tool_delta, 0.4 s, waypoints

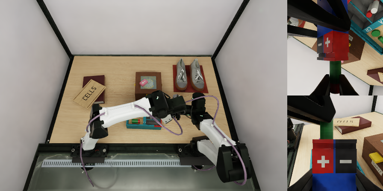R 120 781 377, -96 19 21, 23 10 97, 42. L 79 719 377, 2 78 62, -80 39 -46, 13. Camera 961, 1 86 50, 100 -1 0

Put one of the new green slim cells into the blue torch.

R502499500501500499458 L498500496500500499487
